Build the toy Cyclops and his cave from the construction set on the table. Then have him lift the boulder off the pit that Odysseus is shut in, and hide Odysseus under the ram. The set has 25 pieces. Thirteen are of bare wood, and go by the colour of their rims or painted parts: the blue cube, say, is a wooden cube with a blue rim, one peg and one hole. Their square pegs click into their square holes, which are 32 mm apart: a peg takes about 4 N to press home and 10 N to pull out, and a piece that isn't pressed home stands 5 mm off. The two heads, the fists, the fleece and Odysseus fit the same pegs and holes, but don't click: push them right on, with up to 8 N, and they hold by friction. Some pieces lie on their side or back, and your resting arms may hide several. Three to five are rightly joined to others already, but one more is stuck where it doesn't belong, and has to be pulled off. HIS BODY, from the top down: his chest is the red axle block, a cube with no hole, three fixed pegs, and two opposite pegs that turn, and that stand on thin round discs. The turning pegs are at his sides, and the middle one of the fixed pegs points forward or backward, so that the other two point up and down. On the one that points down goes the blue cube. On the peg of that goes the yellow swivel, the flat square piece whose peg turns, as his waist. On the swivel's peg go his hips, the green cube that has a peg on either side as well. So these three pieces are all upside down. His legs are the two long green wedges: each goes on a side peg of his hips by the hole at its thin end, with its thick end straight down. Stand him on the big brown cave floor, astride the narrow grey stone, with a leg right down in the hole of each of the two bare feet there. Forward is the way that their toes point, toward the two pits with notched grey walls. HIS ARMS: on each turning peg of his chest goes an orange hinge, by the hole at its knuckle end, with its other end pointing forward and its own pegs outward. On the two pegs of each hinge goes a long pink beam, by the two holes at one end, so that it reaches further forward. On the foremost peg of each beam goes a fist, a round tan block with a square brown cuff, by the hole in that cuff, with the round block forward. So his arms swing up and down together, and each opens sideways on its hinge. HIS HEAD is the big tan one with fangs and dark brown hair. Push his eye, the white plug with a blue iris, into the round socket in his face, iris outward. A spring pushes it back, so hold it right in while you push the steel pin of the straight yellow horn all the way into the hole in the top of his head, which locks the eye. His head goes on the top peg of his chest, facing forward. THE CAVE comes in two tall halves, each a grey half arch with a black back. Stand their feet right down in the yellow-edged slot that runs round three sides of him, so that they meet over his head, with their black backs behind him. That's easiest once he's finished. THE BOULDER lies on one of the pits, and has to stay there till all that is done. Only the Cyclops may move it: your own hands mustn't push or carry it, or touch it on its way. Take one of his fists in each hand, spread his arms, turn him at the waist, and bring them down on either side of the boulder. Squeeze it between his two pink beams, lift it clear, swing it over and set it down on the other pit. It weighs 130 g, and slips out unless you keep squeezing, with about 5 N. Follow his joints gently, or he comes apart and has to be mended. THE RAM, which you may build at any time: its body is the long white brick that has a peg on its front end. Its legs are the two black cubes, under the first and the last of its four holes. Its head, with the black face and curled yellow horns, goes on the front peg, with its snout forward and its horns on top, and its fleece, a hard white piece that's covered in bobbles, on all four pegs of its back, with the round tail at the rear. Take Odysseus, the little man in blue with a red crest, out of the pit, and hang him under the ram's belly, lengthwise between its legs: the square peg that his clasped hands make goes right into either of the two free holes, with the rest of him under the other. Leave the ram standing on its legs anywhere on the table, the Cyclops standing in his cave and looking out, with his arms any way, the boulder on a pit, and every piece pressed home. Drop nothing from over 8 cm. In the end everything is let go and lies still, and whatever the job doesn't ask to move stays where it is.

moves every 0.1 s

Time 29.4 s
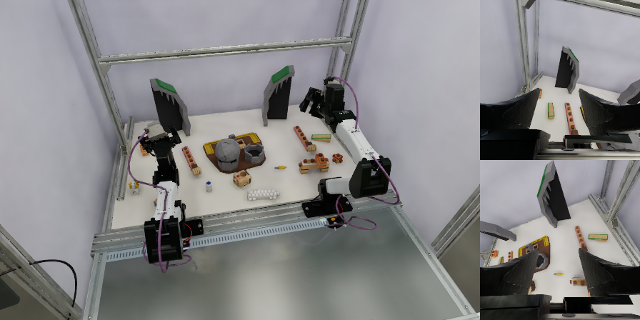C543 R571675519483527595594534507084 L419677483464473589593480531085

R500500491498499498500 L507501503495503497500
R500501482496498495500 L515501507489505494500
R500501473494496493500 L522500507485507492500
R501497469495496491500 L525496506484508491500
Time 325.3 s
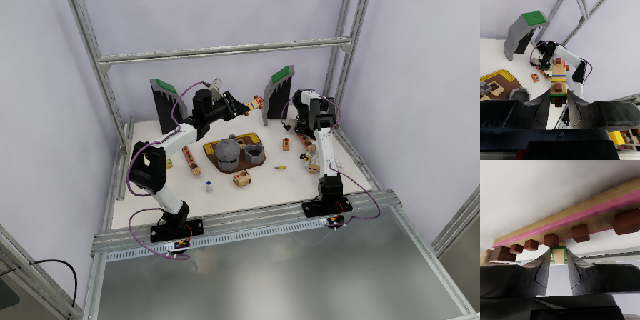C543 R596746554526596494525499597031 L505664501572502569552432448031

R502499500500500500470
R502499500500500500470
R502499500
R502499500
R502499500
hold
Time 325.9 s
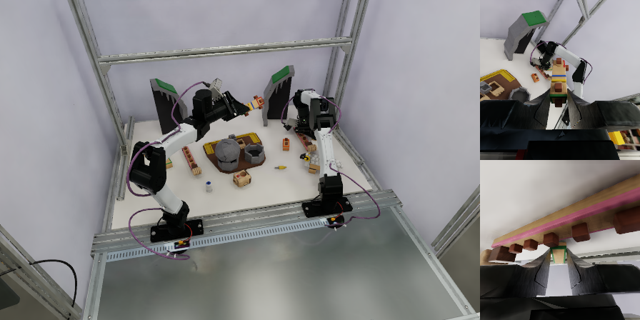C543 R596746554526596494525499597031 L505664501572502569552432448031

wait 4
R499487500 L498500501499500497490
R499475499 L496501502498499495490
R499460496502500502490 L494501503497499493490
R498448495505500503490 L492503504496498492490
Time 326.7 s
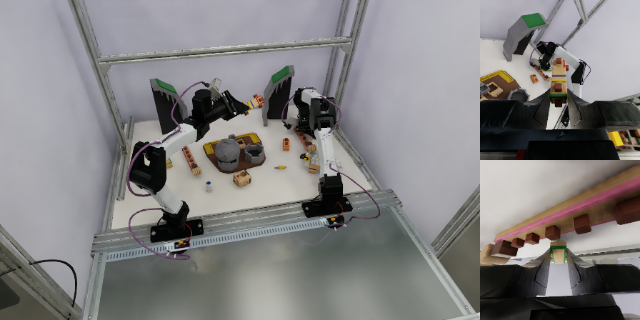C543 R596744553526596493525501597031 L505663502572500570550431448031

R498452494505500504490 L493505503496499493490
R497443492508500505490 L494505502497499493490
R496441488509501507490 L494504501497500493490
R496444485509501508490 L494504502497499493490
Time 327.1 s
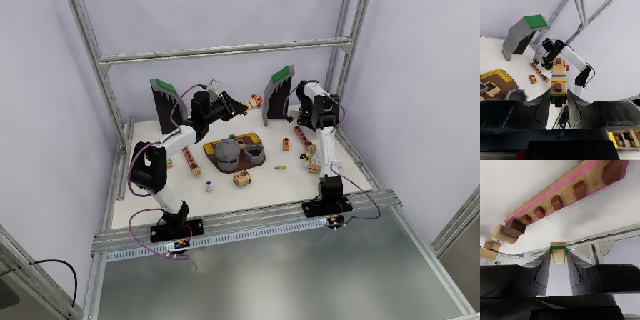C543 R597731552523597499526495597031 L504664503571498571547427451031

R493446480509501509490 L492503502497499492490
R491448478510502510490 L492503502497499492490
R490458480508502509490 L493504501497499493490
R483463484511504510490 L492503501497499492490
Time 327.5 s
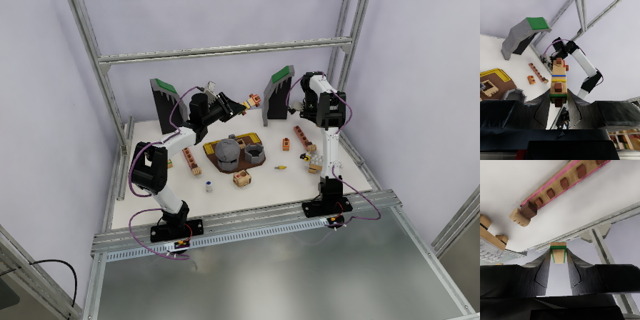C543 R596718546517598506527489596031 L502664503569495572544423453031

R477469488513507512490 L492502501497499491490
R468477493515511514490 L490503502497499490490
R461480501518515516490 L490502502497499490490
R453484508520517518490 L491502501497499489490
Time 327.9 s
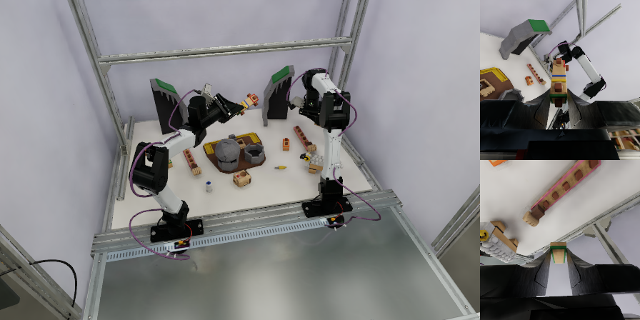C543 R591713542510599514537483591031 L500665504568492573538419455031

R448487510519518520490 L491502501497499489490
R447487511519518522490 L491502502497499489490
R447485512519519523490 L490502503496499490490
R447482511519519525490 L490502503496499490490
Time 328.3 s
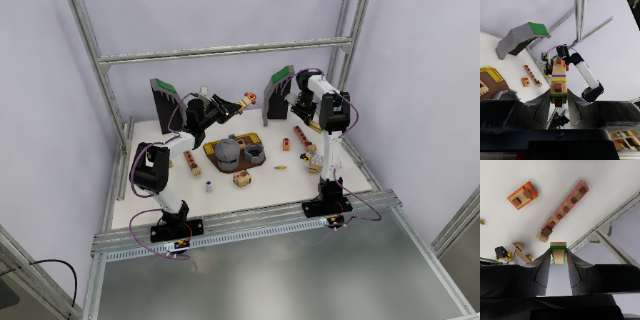C543 R579713542499597525553480582031 L498664505566487574532415457031

R445480511518518526490 L490504503496499490490
R443478510517517528490 L491507503495499490490
R442476509516517529490 L491508503495499490490
R440475507515516530490 L490508504495499490490
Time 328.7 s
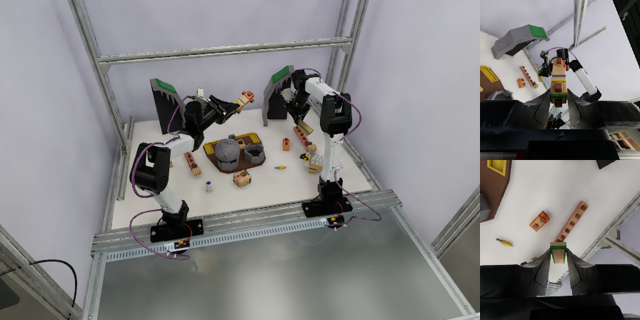C543 R566712542486592536569483570031 L496664505564483575525412459031

R440472506514515531490 L490508505495499489490
R439469504513514532490 L490509506495499490490
R439467503512513533490 L490510506495499490490
R439465501510512534490 L490509505495499490490
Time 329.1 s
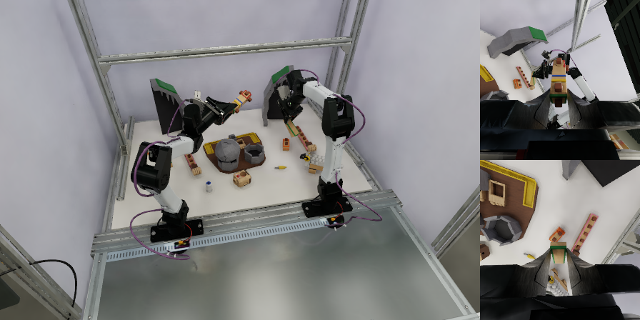C543 R554710541474586543580494560031 L494665506562480576518410461031

R439463499509511534490 L490509505495498490490
R439461497508509535490 L490509505495498490490
R440459494507508536490 L489509506495498489490
R441456491505506536490 L488509507494498489490
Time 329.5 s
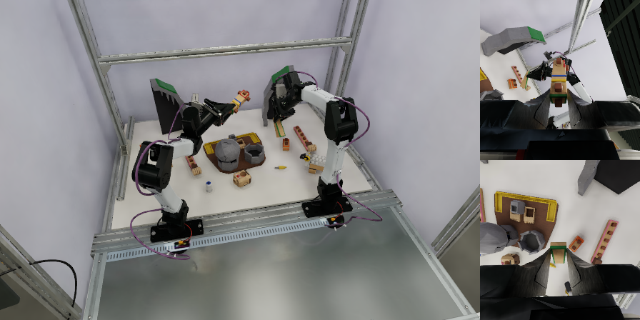C543 R539705537457576549585516550031 L492665506560476576510407464031

R442454489504505537490 L487509507494497489490
R443451486503504537490 L488508507494497490490
R445451482502503537490 L488508506495497490490
R457456488503501529490 L490509507495497492490
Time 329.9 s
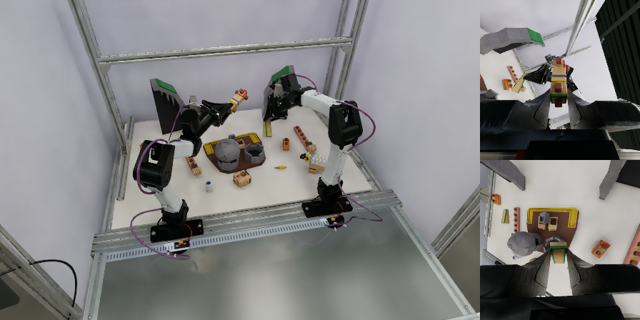C543 R529701532444566551582536544031 L491665507558474577503406466031

R458454486502500529490 L489510507495497492490
R459452483501499530490 L489510507495496492490
R465459484501498525490 L490510506495496493490
R464455478500496527490 L490510506495496493490
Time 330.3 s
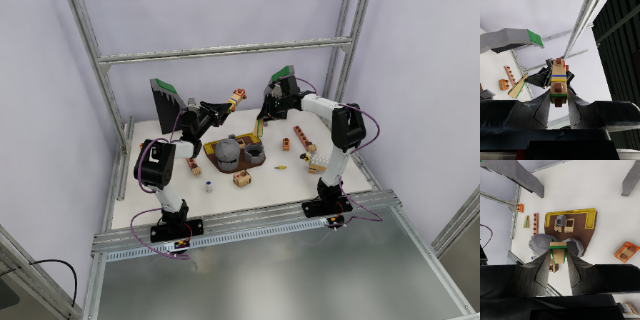C543 R520695526433555550574554540031 L489665507555472578498405468031

R463451476500496529490 L490510506495497493490
R469457479500496525490 L491510505495497494490
R468454474499494526490 L491511505495497494490
R468450472498494528490 L492511505495497493490
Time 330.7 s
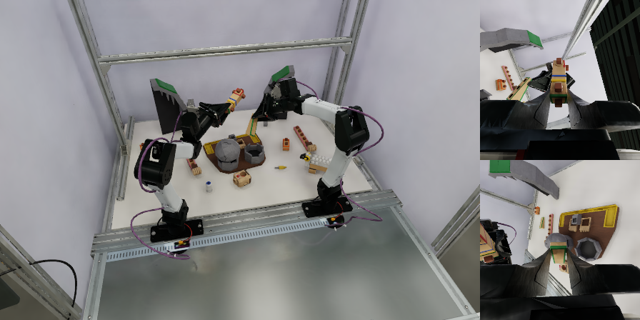C543 R514690521425547547565567537031 L489665508554471579494405469031

R473456475499494524490 L492511505496497494490
R473453469498492525490 L494511504495498494490
R474450466497491527490 L495511503495498494490
R478456471498492523490 L496510503496498495490
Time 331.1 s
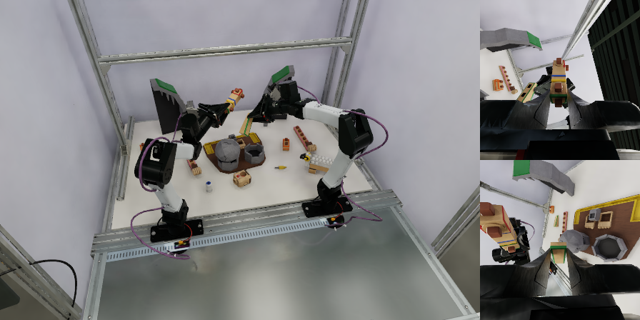C543 R508684513417536542551580531031 L488666508551469580490405470031

R479455467497491523490 L497510502496498495490
R481454469497491523490 L498511502496498496490
R483457469497491522490 L498511502496498496490
R484458470498491521490 L499511501496498497490
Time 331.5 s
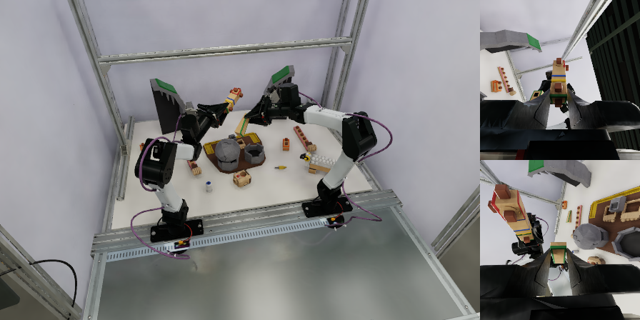C543 R505680506411527536538589526031 L487666508549468581488405470031

R485459473499491519490 L501511500496499497490
R486462476499491517490 L502511500496499497490
R488464478500492515490 L502511500496500497490
R491468482502493513490 L501510500496499497490
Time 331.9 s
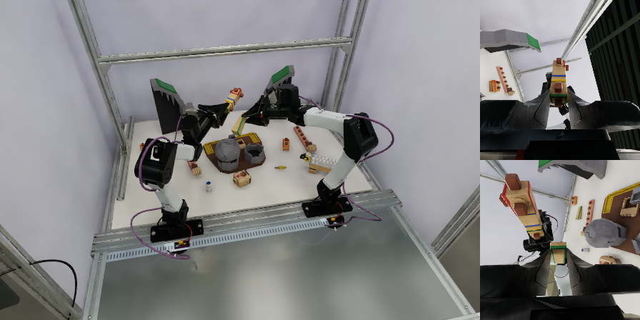C543 R502676501407521531529593522031 L487666508549468581486405471031

R490470485503494512490 L501511500496499498490
R489471487503494511490 L502512500496499498490
R487471488503494511490 L502511499496500498490
R486473489503494510490 L502511499496500498490
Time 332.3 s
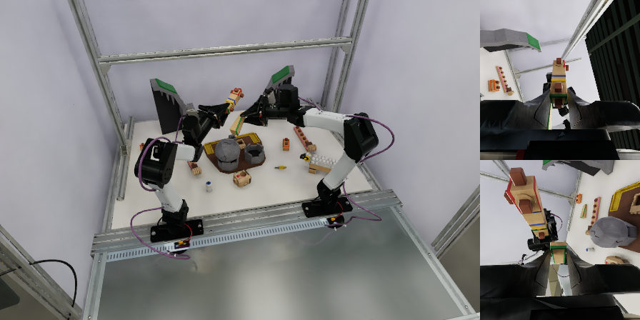C543 R500674500406518530525595521031 L488666508548468582486405471031

R487474491503494510490 L502510499496500498490
R489477493504495509490 L501510499496499498490
R491478494504495508490 L501510500497499498490
R492478494504495507490 L500510500497499498490
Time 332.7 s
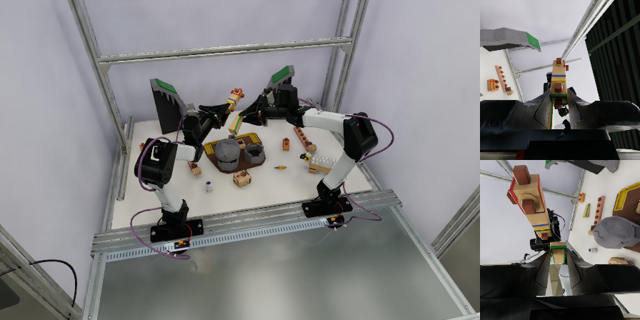C543 R499673499406516529523595520031 L488666508548468582485405472031

R492479494504495507490 L500510500497499499490
R492479494504495507490 L500510500497500499490
R492479494504495507490 L500511500497500499490
R493479494505495507490 L500510500497500499490
R493478494505495507490 L500511500496500499490
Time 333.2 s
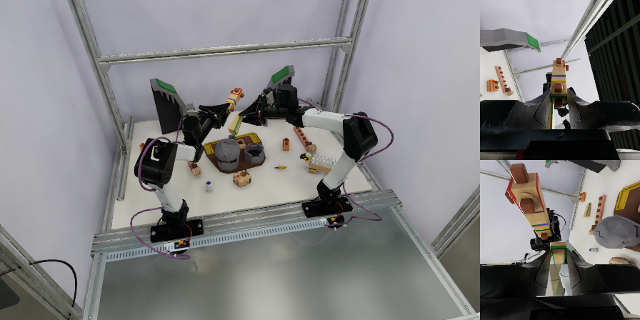C543 R499673499405516528522595520031 L488666508548468582485405471031

R494479495505496507490 L500511500496500499490
R494481495504497506490 L500511500496500499490
R494481496504497506490 L500511500496500499490
R495483496504497505490 L500511500496500499490
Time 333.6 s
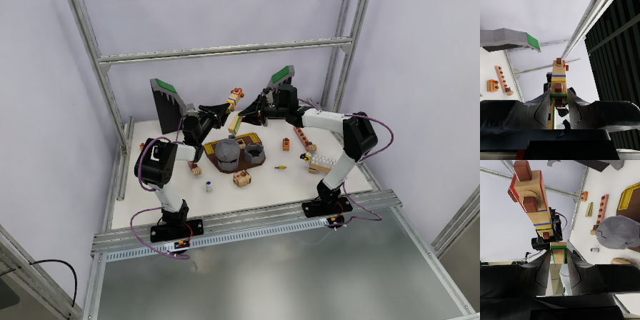C543 R499672498405515527521596521031 L488666508548468582485405471031

R495483497504498505490 L500511500496500499490
R495483497504498505490 L500509500497500499490
R496483497504498505490 L501505500
R496483497504498505490 L501502501
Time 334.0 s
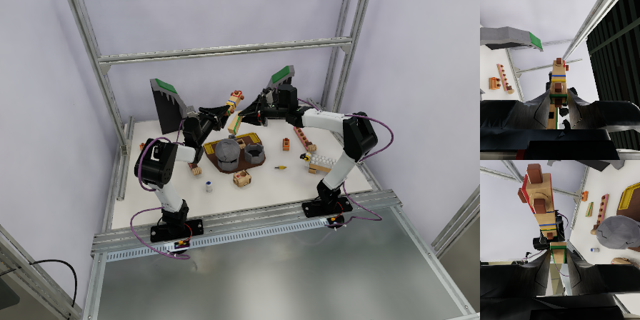C543 R499672498405515527520596521031 L488668507548470583484405474031

R496483498504498505490
R496483498504498505490
R496483498504498505490
R496483498504498505490
R496483498504498505490
R496484497504498505490
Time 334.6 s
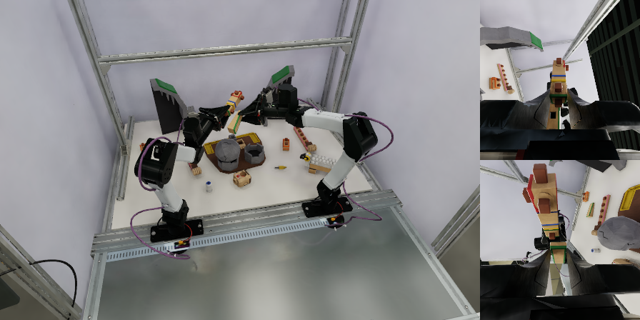C543 R498671498405513527519596521031 L488669508547470583484405474031

R497486498503498504490
R498490499503499503490
R499493500
R499495500
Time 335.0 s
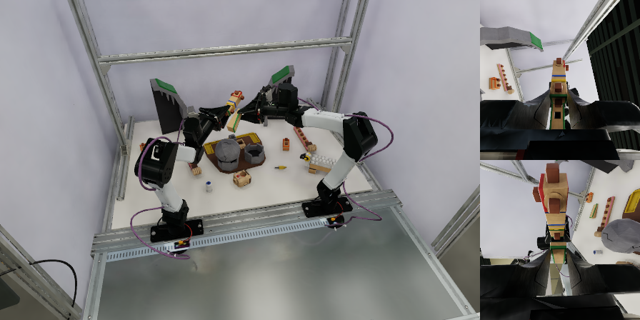C543 R498669498404510526516596524031 L488669508547470583484405474031

R499496500
R499496500
R499497500
R499497500
R499497500
R499497500
R499497500
R499497500
R500497500
R500498501
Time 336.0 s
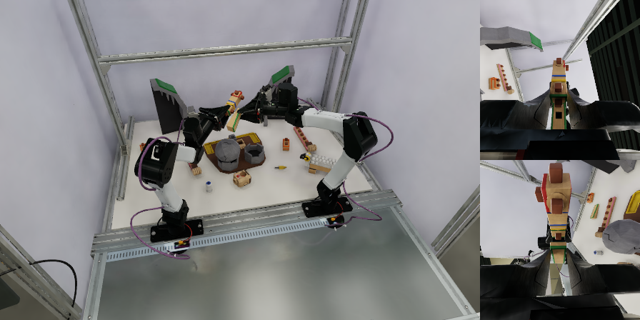C543 R497668497404509525516596525031 L488669508547470583484405474031

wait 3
L502500499
L504500497
L506499496500499499490
L507499496
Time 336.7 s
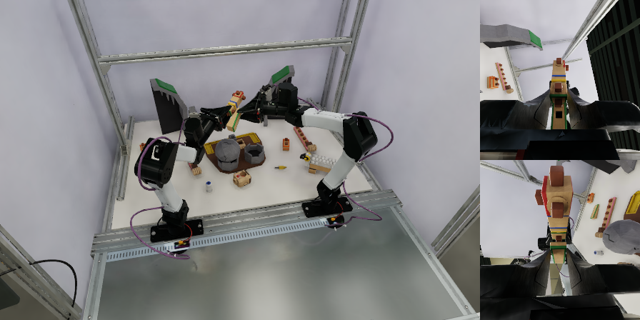C543 R497668497404509525515596525031 L490668507548469582483405474031

L504500498
hold
L497500500
L497500500
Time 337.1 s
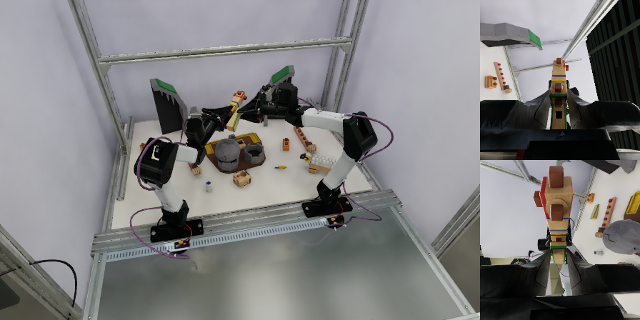C543 R497668498404509525515596525031 L491668507547469583483405475031

L498500500
L498501499
L498500499
L498500499
L498500499
L498500499
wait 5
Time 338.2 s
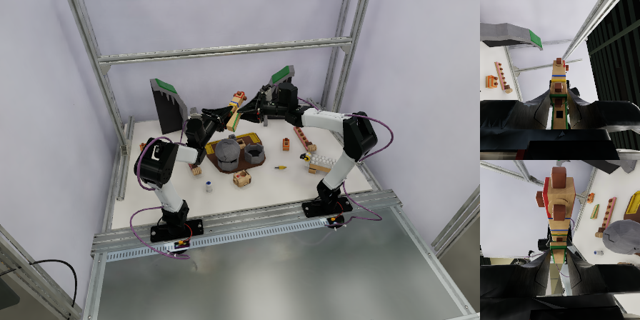C543 R497668498404509525515596525031 L491669507547470583483405475031

L499499499
L499498499
L499498499
L499497499
L499498499
L499498499
L499498499
L499498499
L499497499
L499497500
L500498500
hold
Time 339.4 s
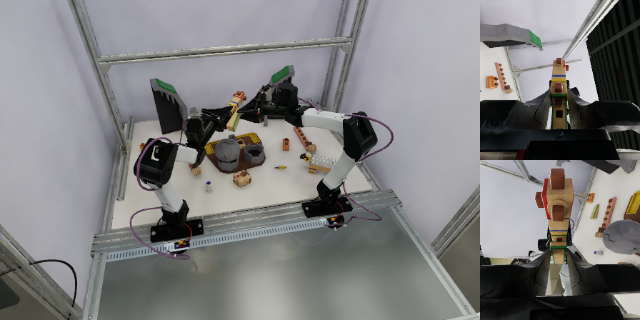C543 R497668498404509525515596525031 L491669506547470583483405474031

hold
hold
L499499501
L498498502
L498498501
L499498501
L499498501
L499498501
L499498501
L499498501
L498498501
L499498501
L499498501
L499498501
L499498501
L499498501
L499498501
L499498501
L499498501
L499498501
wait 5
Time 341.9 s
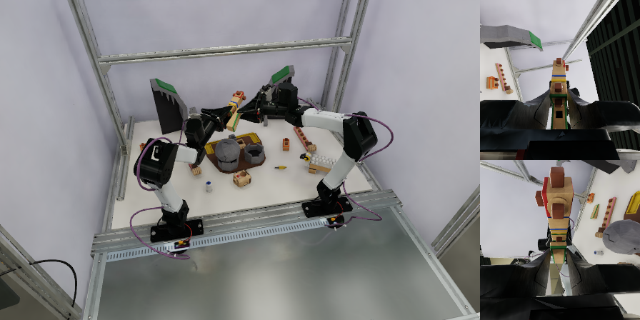C543 R497668498404509525515596525031 L490669507546469583483405474031

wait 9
L503500498
L506500497500502500490
L508500495
L510500494499503500490
L511501494499503500490
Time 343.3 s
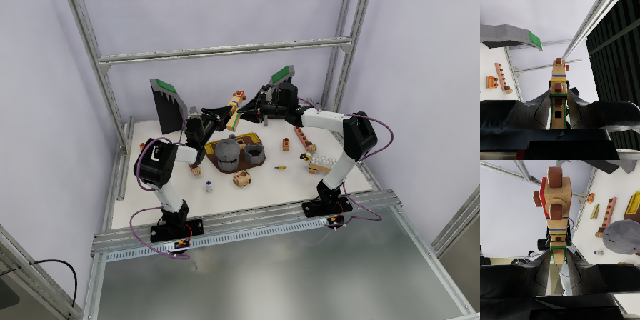C543 R497668498404509525515596525031 L491668506547469583483405474031

L513501493500504500490
L511501494500503500490
L510501494500503500490
L510501495500503500490
L510501495500503500490
L510501495500503500490
L510501495500503500490
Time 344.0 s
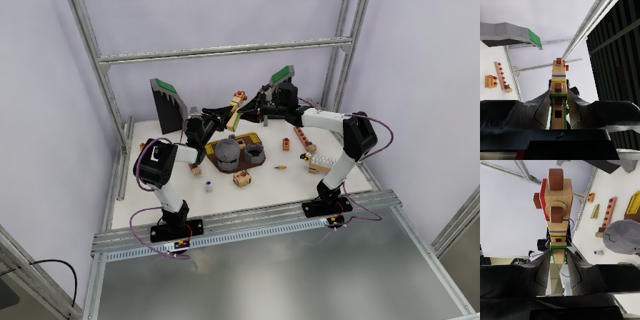C543 R497668497404509525515596525031 L491668506547470583483405475031

L510501495500503500490
L509501495500503500490
L505500497
L504500498
L504501498
L504500497
L504500497
L504501497
L504501497
L504500497
L504500498
L504500497
R498502504500501499490 L513500489501507501490
R496503509500503499490 L521499480502512501490
